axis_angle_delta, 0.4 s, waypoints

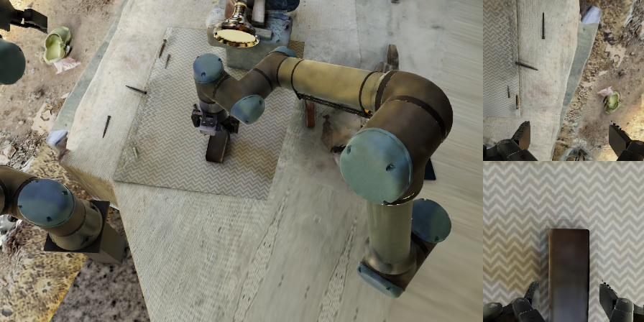R 288 70 86, -1 -2 -100, 13 99 -2, 70. L 379 532 405, 47 0 -88, -1 100 0, 87. Camera -295 -17 1115, 43 1 -90, 5 -100 1

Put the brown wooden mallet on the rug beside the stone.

right position: 10.2 -12.4 0.4; rotation: 0.41 -0.68 0.60 10.7; gripper: 7.1
